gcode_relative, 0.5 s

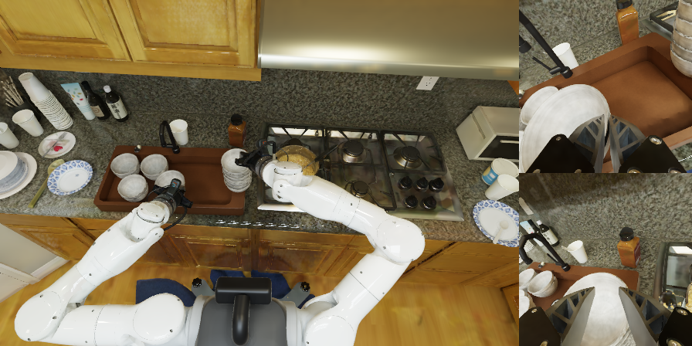R 558 17 301, 74 42 -52, 32 -90 -28, 25. L 490 266 170, 79 -7 -61, -30 -91 -28, 5. Camera -81 -24 1113, 56 -1 -83, 2 -100 2

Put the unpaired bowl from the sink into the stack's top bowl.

T1 G91 G1 X-17.6 Y55.5 Z39.8 A-2.7 B-0.9 C0.1 S26.2
T2 G91 G1 X-19.4 Y-50.4 Z72.6 A-0.6 B-2.1 C-24.5 S0.0
